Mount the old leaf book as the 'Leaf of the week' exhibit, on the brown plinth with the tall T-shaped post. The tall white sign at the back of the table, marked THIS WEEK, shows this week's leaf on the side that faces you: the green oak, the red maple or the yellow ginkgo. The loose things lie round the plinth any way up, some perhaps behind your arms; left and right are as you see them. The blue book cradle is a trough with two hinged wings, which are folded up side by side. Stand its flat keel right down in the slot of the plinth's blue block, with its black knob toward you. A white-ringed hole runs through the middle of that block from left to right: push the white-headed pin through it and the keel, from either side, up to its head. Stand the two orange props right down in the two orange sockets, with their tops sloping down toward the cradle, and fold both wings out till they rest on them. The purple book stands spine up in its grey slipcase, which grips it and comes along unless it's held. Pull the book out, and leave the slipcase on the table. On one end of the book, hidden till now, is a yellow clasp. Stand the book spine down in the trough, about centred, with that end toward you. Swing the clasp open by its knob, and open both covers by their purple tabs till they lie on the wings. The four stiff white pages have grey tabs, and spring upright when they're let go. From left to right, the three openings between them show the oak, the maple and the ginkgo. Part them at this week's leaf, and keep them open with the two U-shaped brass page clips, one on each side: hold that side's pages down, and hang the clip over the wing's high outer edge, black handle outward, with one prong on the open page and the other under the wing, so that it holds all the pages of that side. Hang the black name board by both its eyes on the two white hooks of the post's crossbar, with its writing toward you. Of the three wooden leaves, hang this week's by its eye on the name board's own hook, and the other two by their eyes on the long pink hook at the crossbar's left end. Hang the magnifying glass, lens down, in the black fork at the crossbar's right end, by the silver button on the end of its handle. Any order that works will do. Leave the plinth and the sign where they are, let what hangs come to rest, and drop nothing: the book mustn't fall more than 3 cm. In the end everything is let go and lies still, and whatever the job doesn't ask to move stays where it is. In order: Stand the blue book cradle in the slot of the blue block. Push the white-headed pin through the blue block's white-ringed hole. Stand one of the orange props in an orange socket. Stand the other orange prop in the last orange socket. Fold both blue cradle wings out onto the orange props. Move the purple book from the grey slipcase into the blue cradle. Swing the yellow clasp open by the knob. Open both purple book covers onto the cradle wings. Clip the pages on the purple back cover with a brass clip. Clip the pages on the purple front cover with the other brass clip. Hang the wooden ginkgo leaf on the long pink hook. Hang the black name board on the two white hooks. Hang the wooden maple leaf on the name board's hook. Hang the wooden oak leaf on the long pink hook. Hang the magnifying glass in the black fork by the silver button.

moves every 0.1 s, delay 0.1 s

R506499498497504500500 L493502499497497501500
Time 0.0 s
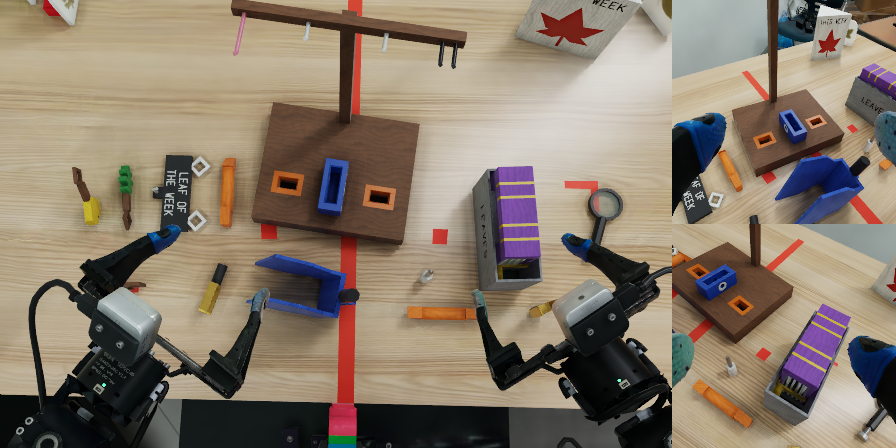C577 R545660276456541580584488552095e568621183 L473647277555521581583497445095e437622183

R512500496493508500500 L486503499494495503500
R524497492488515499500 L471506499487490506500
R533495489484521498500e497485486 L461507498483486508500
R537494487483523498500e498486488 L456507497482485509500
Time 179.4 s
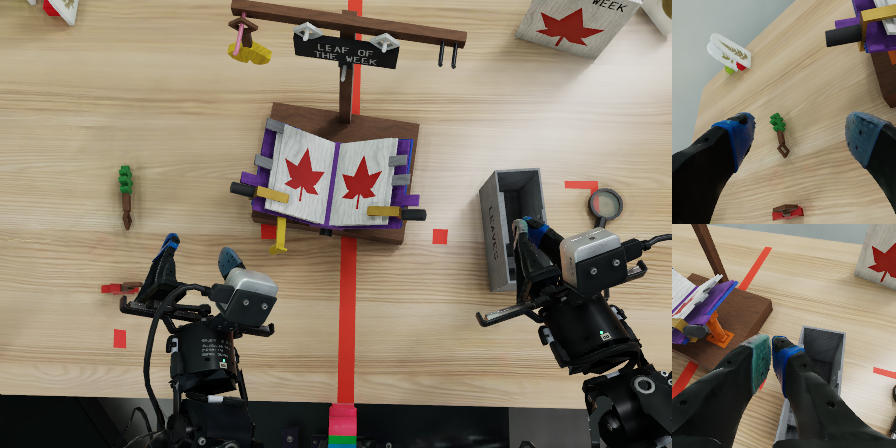C577 R546662288469540586595505532000e589612206 L460673280477535591575566494058e437633199

L460539455495487499500
L460538456496488499500
L465534476496491500500
L469529496497493501500e516509503
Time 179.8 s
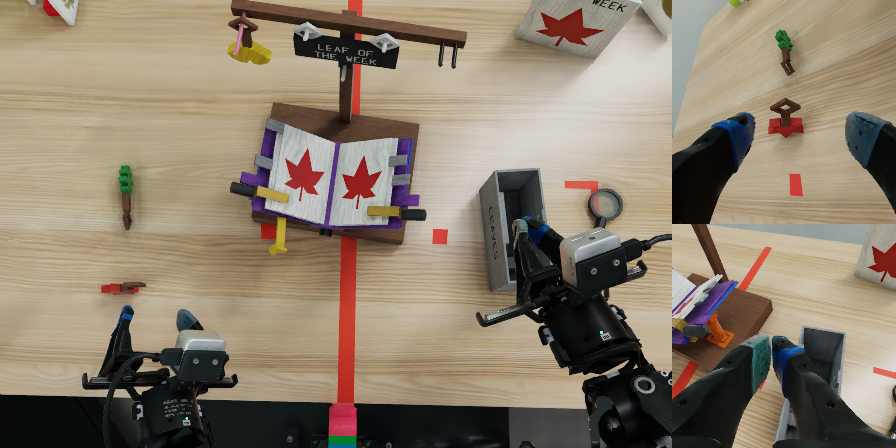C577 R546662288469540586595505532000e589612206 L445688264464541584577564501058e445631188

L480516513500497501500e517512508
L487510516
L494504510
L498500505
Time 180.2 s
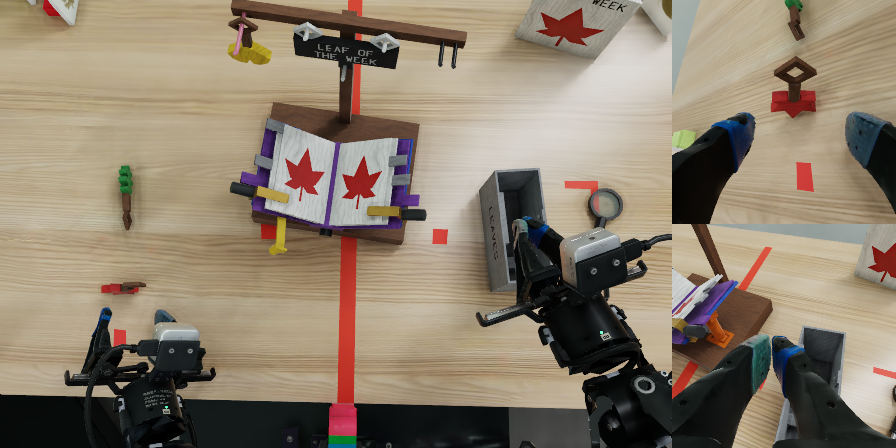C577 R546662288469540586595505532000e589612206 L439693269462541583577564504058e449634189

hold
hold
L498501507500500500474
L496503513500500499474
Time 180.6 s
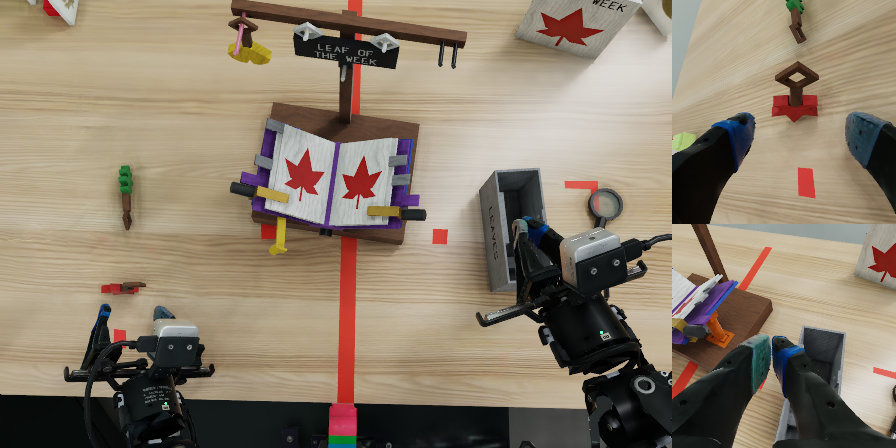C577 R546662288469540586595505532000e589612206 L440693270462541583577564503047e449635191

L494503517501500499486
L493504516e512508509
L494503512e514507506
L496501509
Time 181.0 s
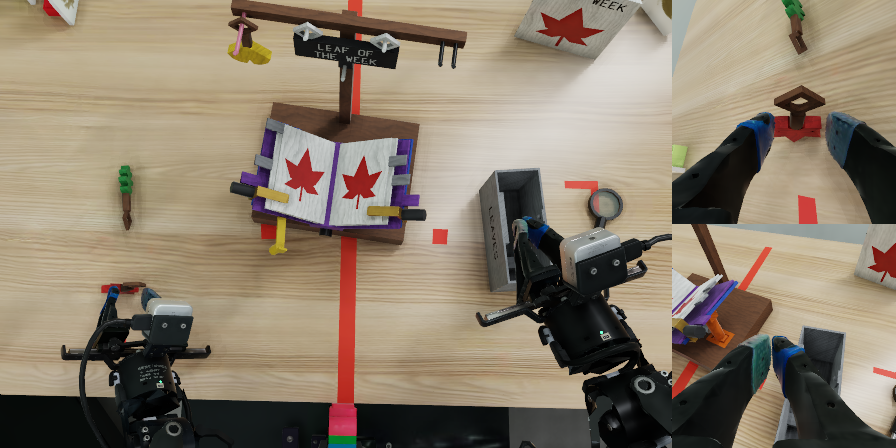C577 R546662288469540586595505532000e589612206 L437695276462542583578562504033e451637194

L498500505
L499499503
hold
hold
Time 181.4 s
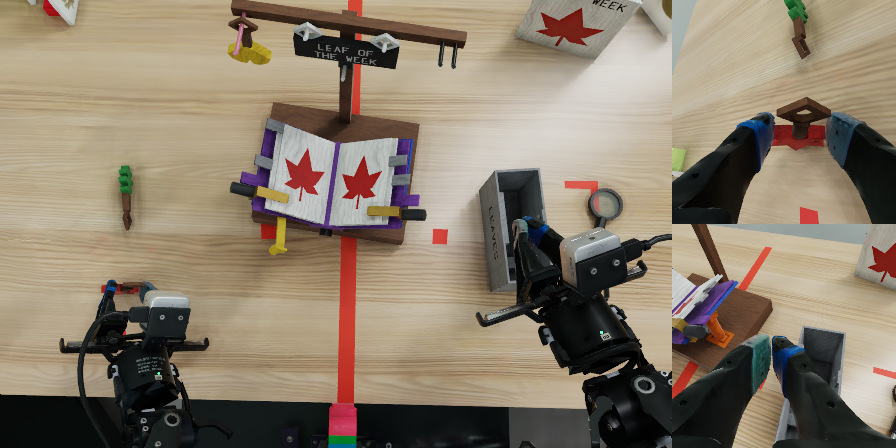C577 R546662288469540586595505532000e589612206 L437695277462542583578562505033e452638194

L500499501500501501466
L500499501501501501466
L500499501501501501482
L500500500500500500485
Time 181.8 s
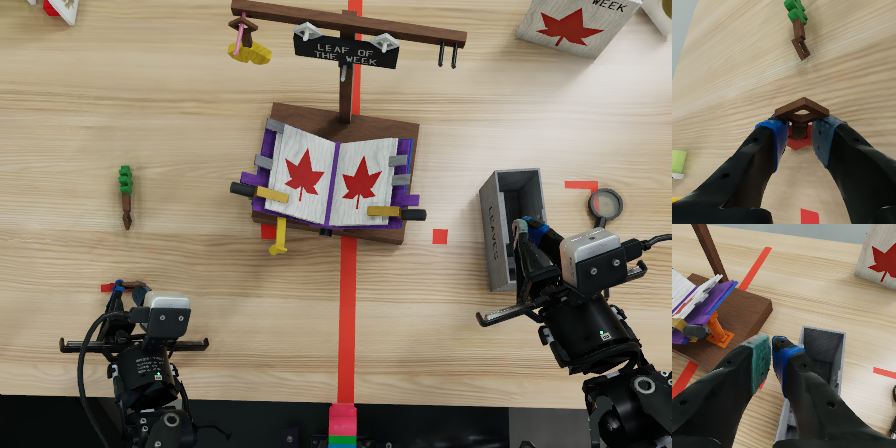C577 R546662288469540586595505532000e589612206 L437695277462541583578563504015e452638195

L500499500500500500486
L500499500500500500486
L500495499
L500488500
L501475500
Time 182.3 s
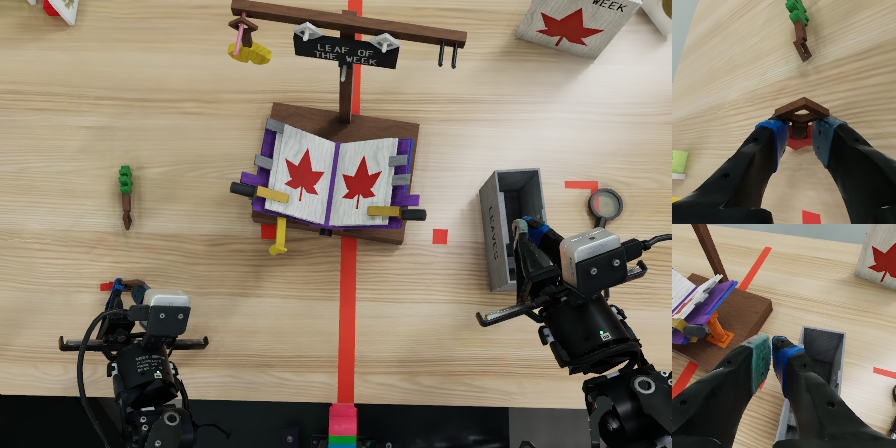C577 R546662288469540586595505532000e589612206 L437693277462541583578562505015e452637193

L500466499
L509461504502501498490e502490483
L518460507503502496490e506493486
L535460513504503492490
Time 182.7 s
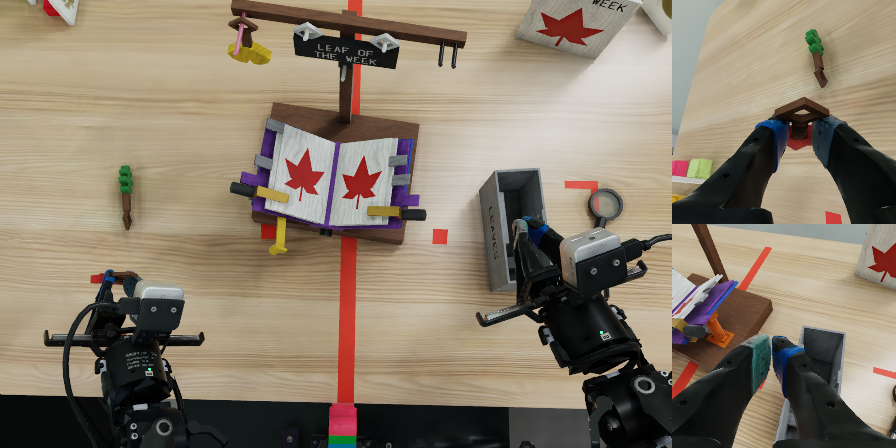C577 R546662288469540586595505532000e589612206 L440679279464541584579561504015e452634189

L549460517504504489490
L557461521505505487490
L555461523505504487490
L554466528504504486490e510516524
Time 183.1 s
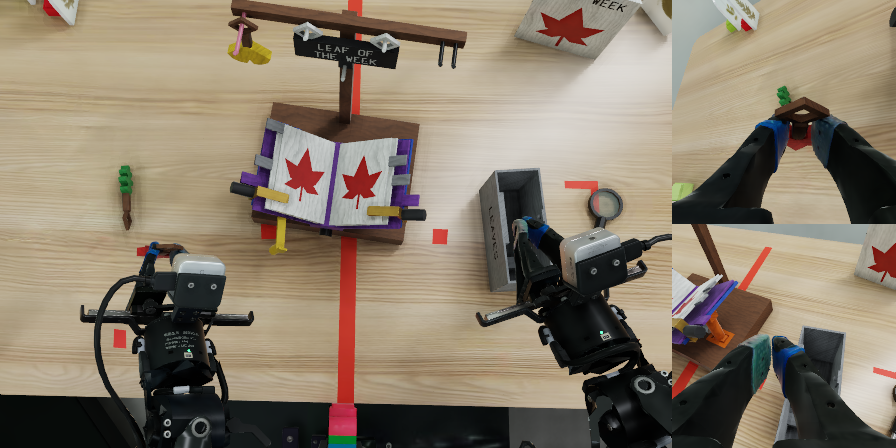C577 R546662288469540586595505532000e589612206 L459666285474543586588548502015e457636191

L555471531503505484490e508518534
L554479536500506483490
L554485539498507482490
L554493543496507481490e517512554
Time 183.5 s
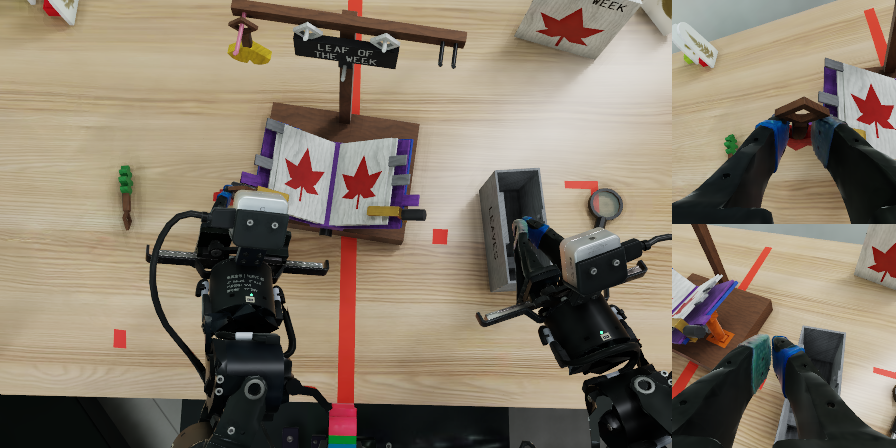C577 R546662288469540586595505532000e589612206 L480657300490546588596528496015e463642205

L554499545494507480490e514506559
L544498542495506484490
L537498537496505487490
L521501524497504493490
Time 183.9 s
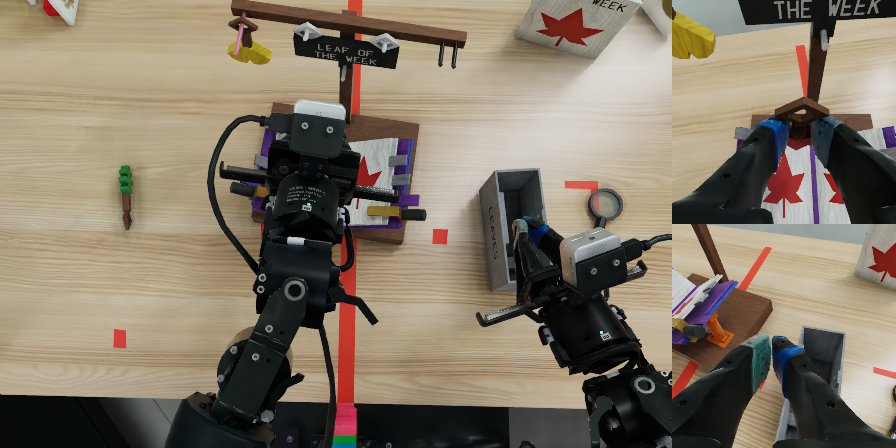C577 R546662288469540586595505532000e589612206 L498657316509553584599505487015e469644223

L508501514499501498490e490498521
L502501505e487499512
L502501501
L503501499
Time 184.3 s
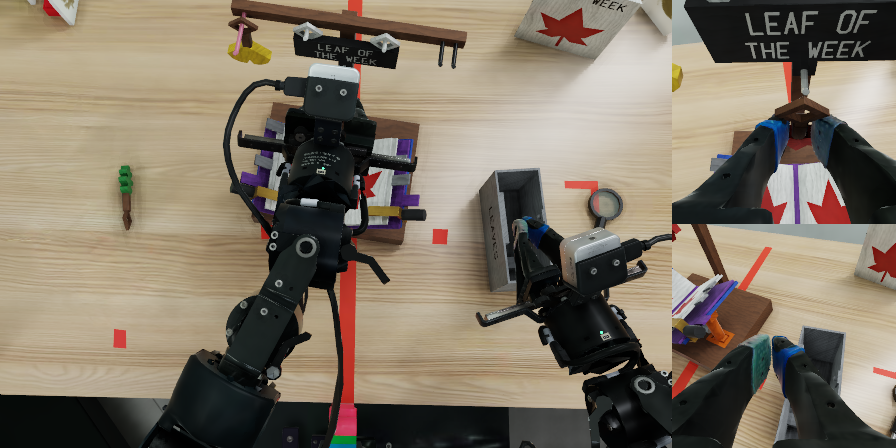C577 R546662288469540586595505532000e589612206 L500656320510553584599504486015e469643230

L503501499
L502502498
L502502498
L501501499
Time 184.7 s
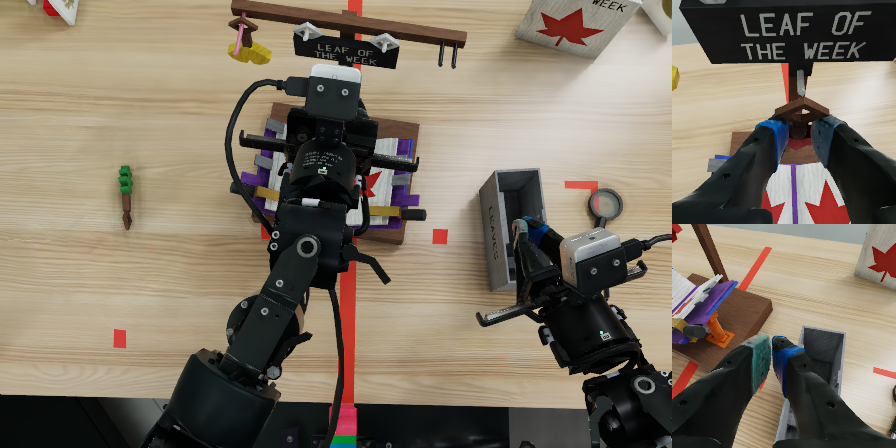C577 R546662288469540586595505532000e589612206 L500657320510553584599503486015e469643230

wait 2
L500500500
L500499501
L500499505499501500490
L501497508e487497517
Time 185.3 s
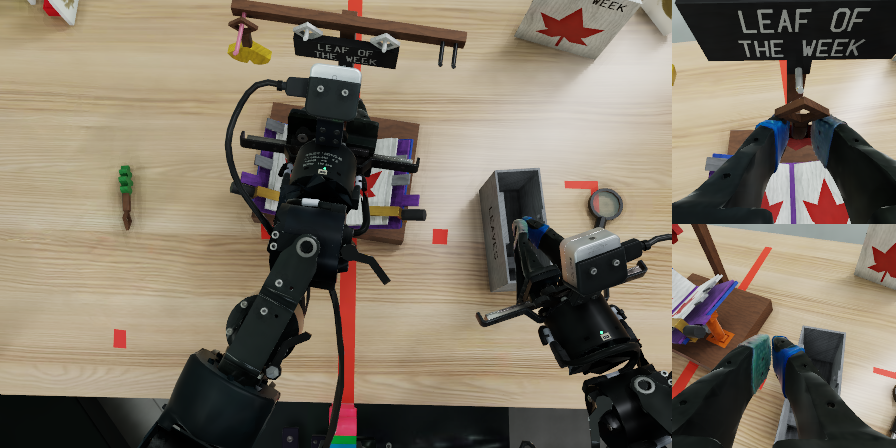C577 R546662288469540586595505532000e589612206 L501657320511554584599502486015e468643231

L501500510e485496519
L501502511
L501503509
L501503507
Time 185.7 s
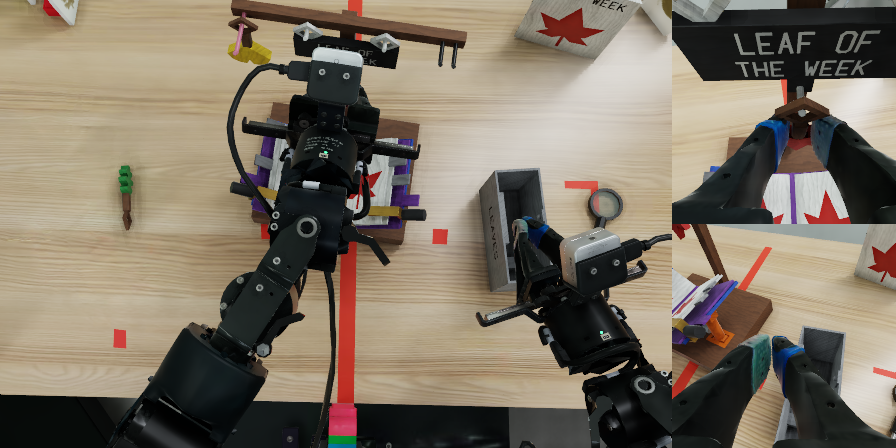C577 R546662288469540586595505532000e589612206 L501658324511554583599503485015e465642236

L501503504e493497508
L501503502e491497507
hold
hold
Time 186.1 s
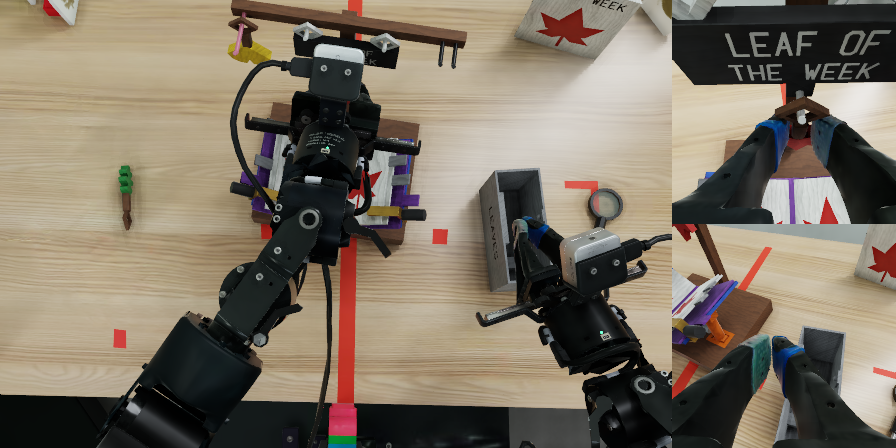C577 R546662288469540586595505532000e589612206 L501659325511554583599502485015e464641238

hold
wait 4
L500499500500499500514
L500500500500499500514
L501500500500500500511
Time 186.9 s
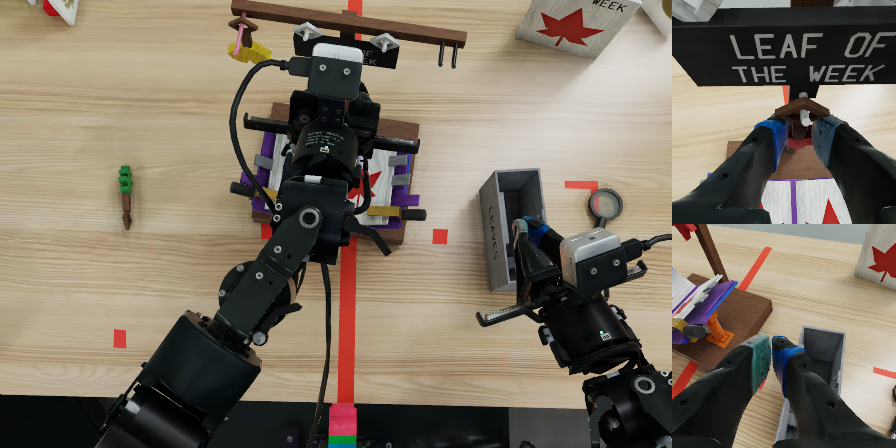C577 R546662288469540586595505532000e589612206 L501659325511554583599502486026e464641238

hold
hold
hold
hold
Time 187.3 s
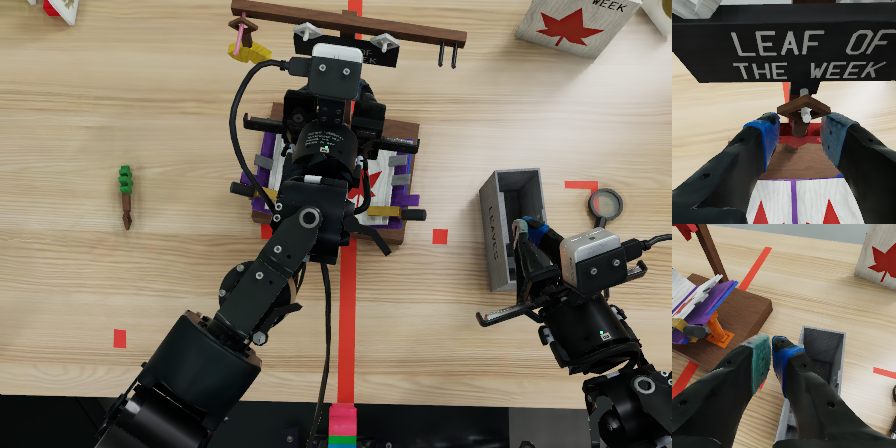C577 R546662288469540586595505532000e589612206 L501659325511554583599502486027e464641238

L499497495
L498494490
L496487482501501501500
L492487475501502502500
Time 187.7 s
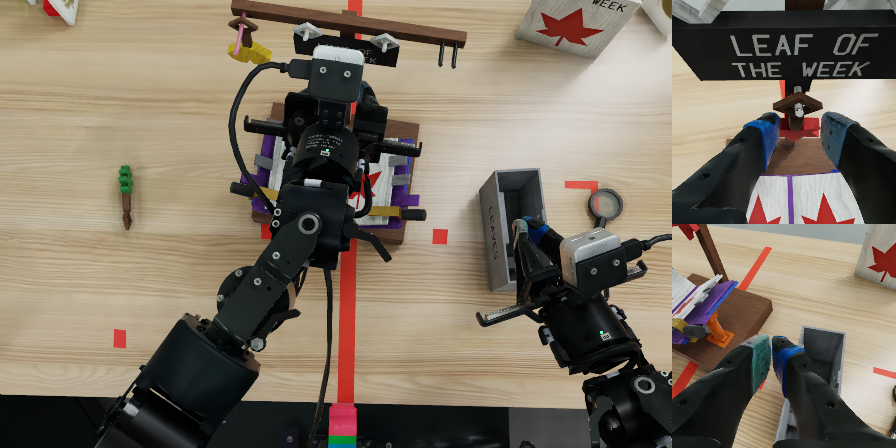C577 R546662288469540586595505532000e589612206 L501656322511555583599502485027e460641236

L484493478504509508500
L476502484506514514500
L469509488507517518500
L471510488507519518500
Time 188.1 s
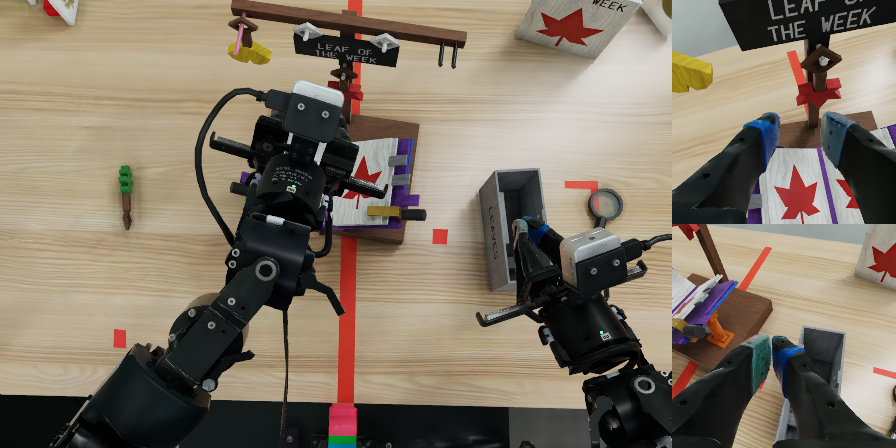C577 R546662288469540586595505532000e589612206 L492655315516550585593522469027e448640231

L470511488506519518500
L470511488506519518500
L470512489506519519500
L470513489506518519500
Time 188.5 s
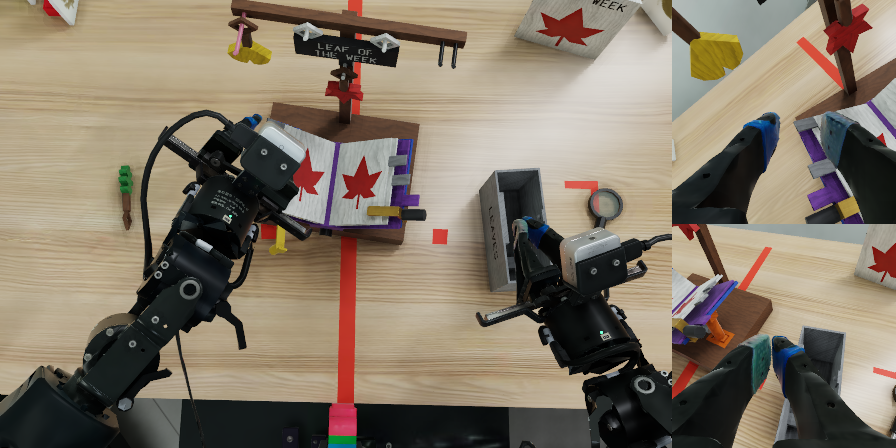C577 R546662288469540586595505532000e589612206 L480659311528547584572548449027e432633226

L470514489506518520500
L469517488505518521500
L469517489506518521500
L468518489506518522500
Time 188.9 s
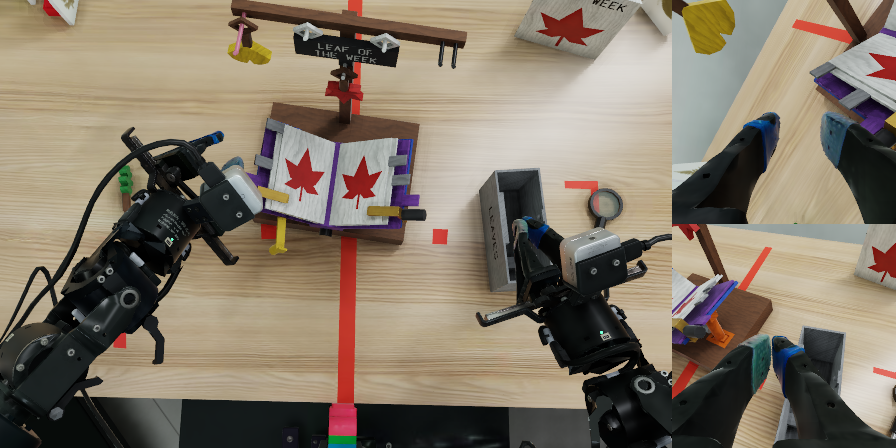C577 R546662288469540586595505532000e589612206 L469663308537547580541570441027e421624224

L469519488505517522500
L469519489505517522500
L470519490506517522500
L469519490506517522500
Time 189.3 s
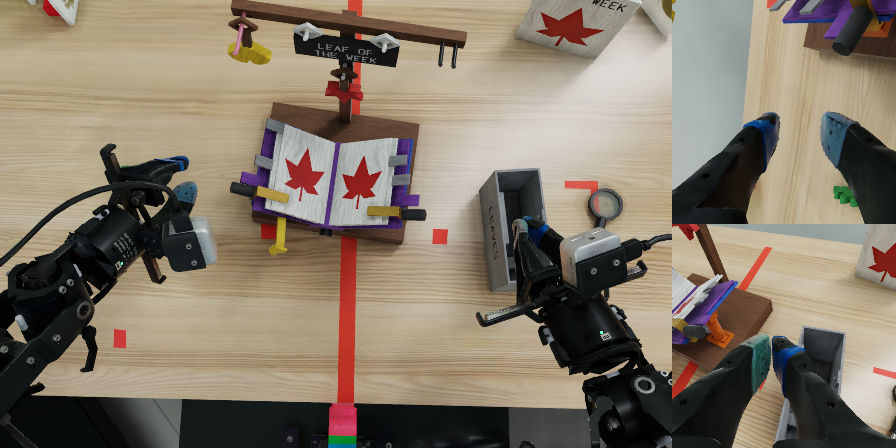C577 R546662288469540586595505532000e589612206 L458671303541553574502581441027e416617223

L469518491506517521500
L469518491507517522500
L469518491507516522500
L470518491506516521500
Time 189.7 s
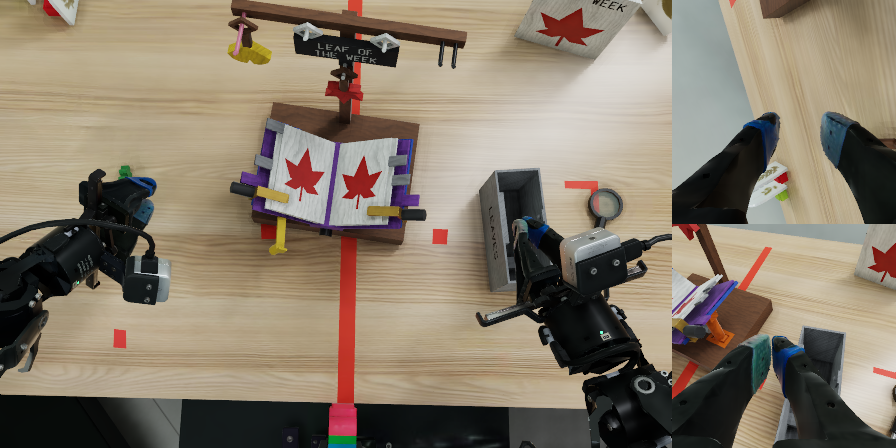C577 R546662288469540586595505532000e589612206 L447678299542558570463581454027e414614224

L470518491506517521500
L469518491506517522500
L470519492506516522500
L472519493506516520500
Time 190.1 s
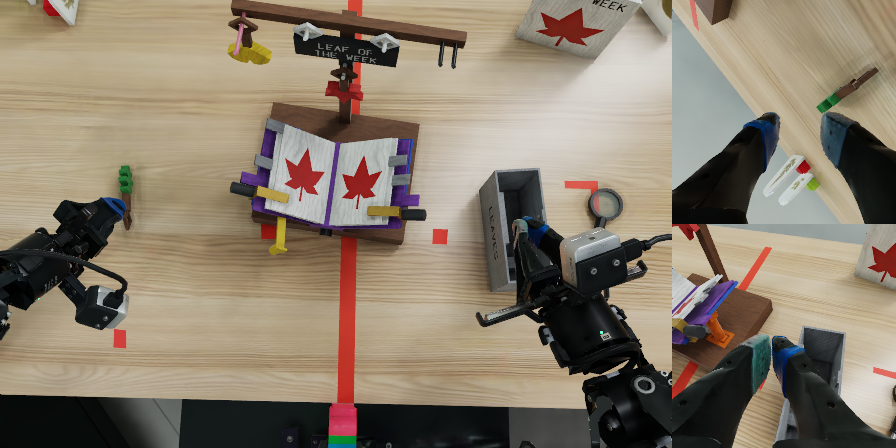C577 R546662288469540586595505532000e589612206 L435685295540565565431568475027e415615225

L483522501504512515500
L494525509503508511500
L504520513502505505500
L505515512
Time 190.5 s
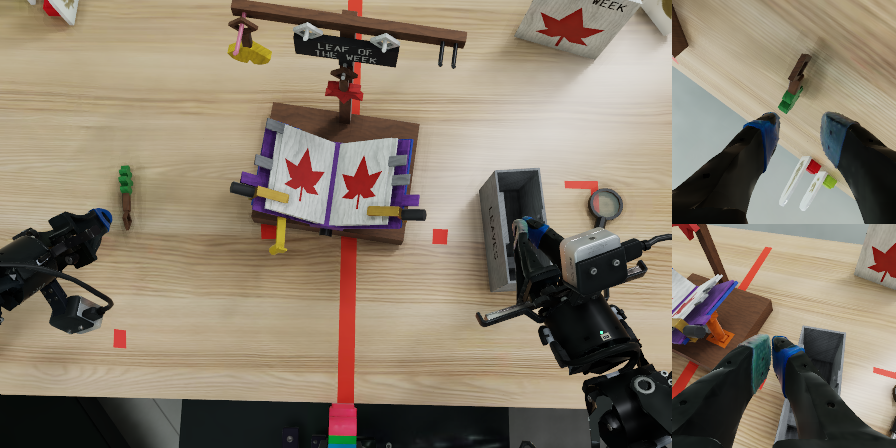C577 R546662288469540586595505532000e589612206 L431694297537568563419557487027e418619229

L503507508
L502503502
hold
hold
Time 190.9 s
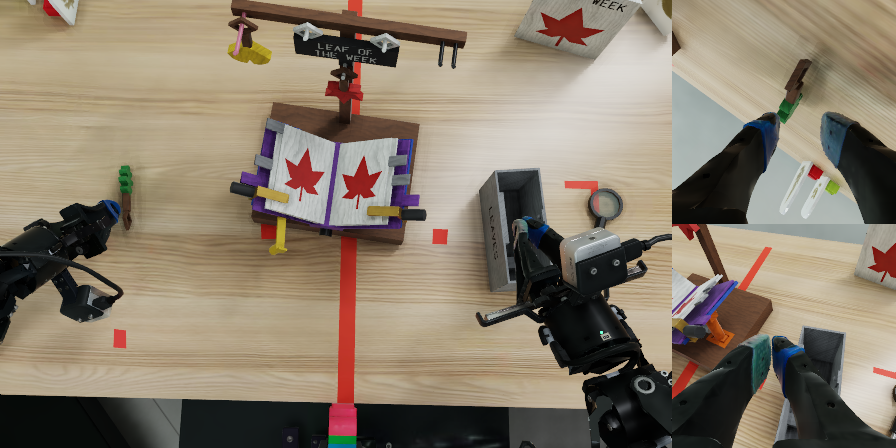C577 R546662288469540586595505532000e589612206 L432696299537568564419557487027e420622231

hold
hold
hold
hold
L503505503
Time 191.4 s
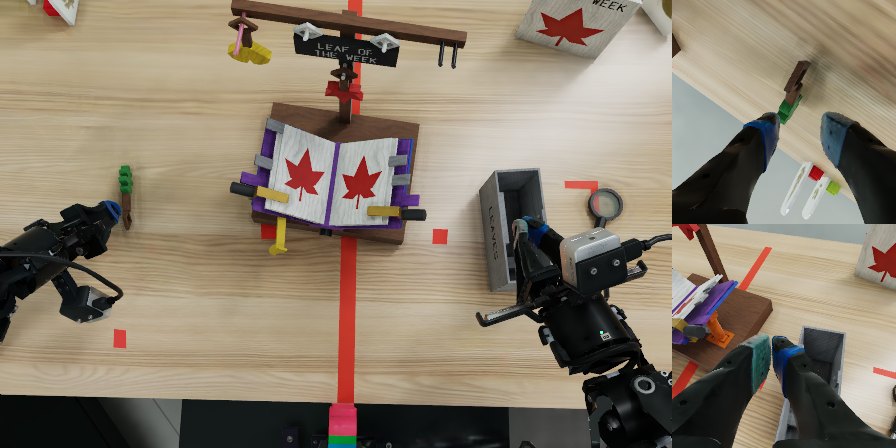C577 R546662288469540586595505532000e589612206 L432696299537568563418556487027e421622232

L507509507501500500500
L509510509
L508510510502499500500
L504507508
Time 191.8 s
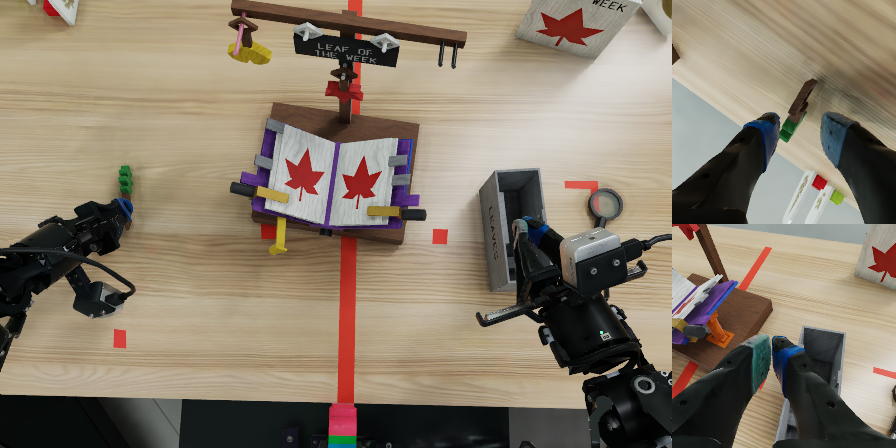C577 R546662288469540586595505532000e589612206 L435700302537567564418556488027e424625235

L503505505e506501511
L500503503e502498508
L500503500
hold
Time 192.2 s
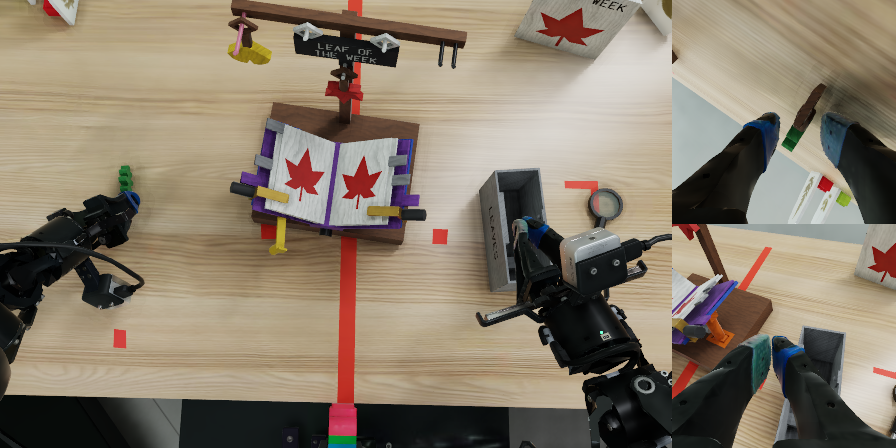C577 R546662288469540586595505532000e589612206 L436701304537566565418556490027e426625238

hold
hold
L499500501500499499472
L500500500500499499472
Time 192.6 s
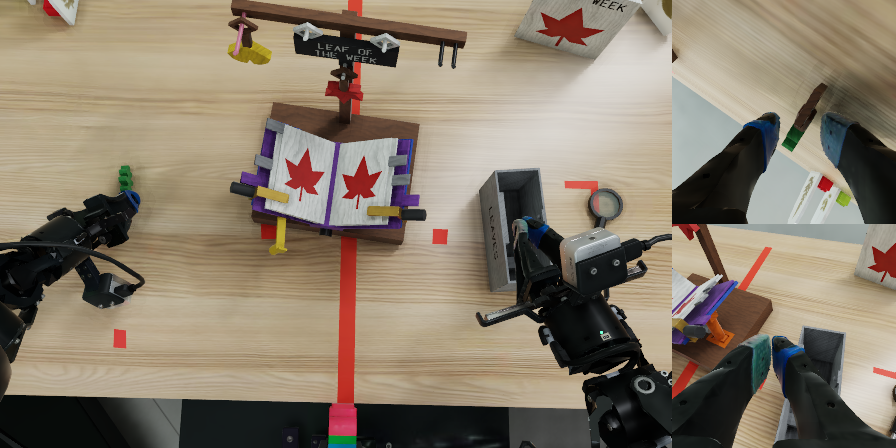C577 R546662288469540586595505532000e589612206 L436701303537567565418556490013e426625238

L500499500500499499487
L500499501500500500491
L500500500500500500491
L500500500500500500491
